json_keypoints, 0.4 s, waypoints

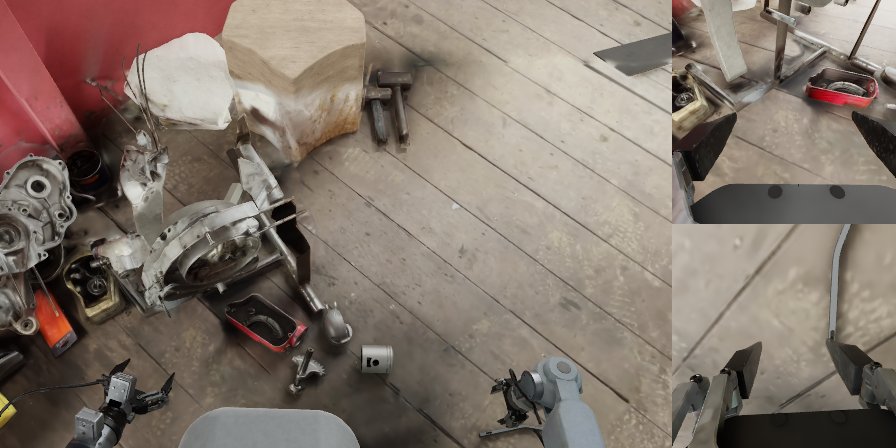R 263 -449 63, -1 13 -99, -99 -15 -1, 63. L 304 325 229, 80 -23 -56, -26 -96 1, 101. Camera 29 -44 1500, 44 -1 -90, 2 -100 2
{"right": {"points": [264.2, -464.8, 182.4, 304.2, -442.9, 64.0, 222.5, -455.4, 62.9]}, "left": {"points": [208.3, 352.7, 296.3, 287.7, 266.9, 229.8, 319.8, 384.0, 228.0]}}

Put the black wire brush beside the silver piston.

{"right": {"points": [229.9, -512.7, 173.4, 266.4, -505.3, 53.3, 193.0, -519.7, 53.4]}}
